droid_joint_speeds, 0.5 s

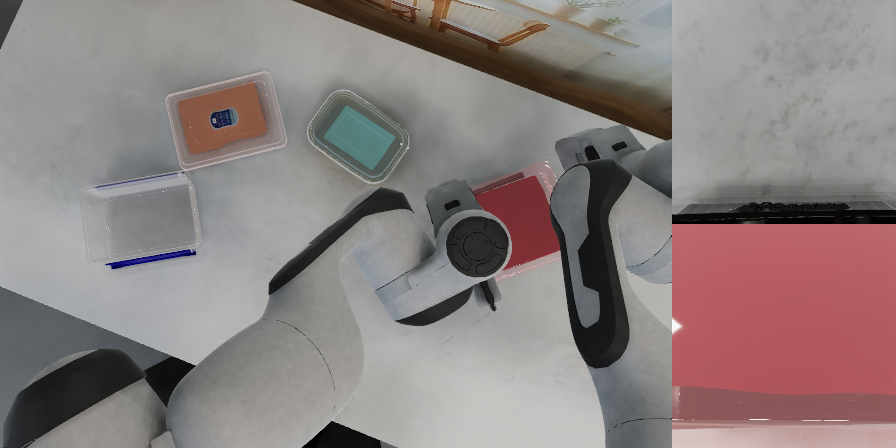R joints -27 47 23 -83 -10 119 -95, 688 -314 125, -11 16 -98, 71 71 4, 22. L joints -33 38 -3 -102 0 151 -124, 563 -181 102, 13 -13 -98, 71 70 0, 24. Camera 438 -14 973, 8 4 -100, 40 -92 0

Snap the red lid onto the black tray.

[0.00, 0.00, 0.00, 0.00, -0.01, 0.00, 0.00, 0.70, 0.00, 0.00, 0.00, 0.00, 0.00, 0.01, 0.00, 0.69]
